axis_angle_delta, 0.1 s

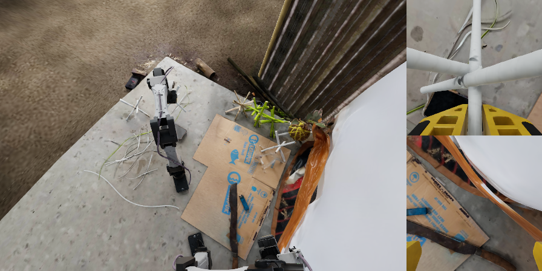R 277 -256 300, 46 2 -89, -1 -100 -2, 94. L 73 578 181, 22 17 -96, 94 -31 16, 11. Camera 59 -73 1137, 12 38 -92, 96 -29 0

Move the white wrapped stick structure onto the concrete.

right position: 0.0 0.0 0.0; rotation: -0.16 -0.98 -0.11 0.1
left position: -2.6 3.0 -0.8; rotation: -0.18 -0.46 0.87 1.0; gripper: 0.0
